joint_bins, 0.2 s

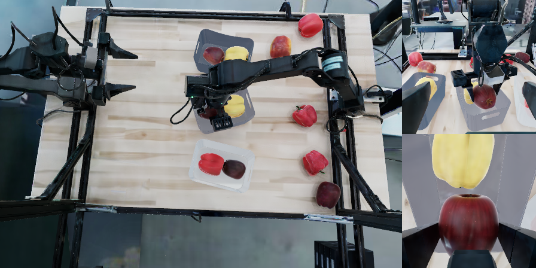R joints 3 127 108 -62 -2 -14, -33 4 87, -6 16 -99, -95 -30 1, 69. L joints 1 20 29 -19 0 1, 2 221 281, 1 -99 -17, -100 -1 0, 80. Camera -309 25 959, 21 1 -98, 3 -100 0

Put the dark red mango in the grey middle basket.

128 129 125 132 128 128 90 128 128 128 128 128 128 255
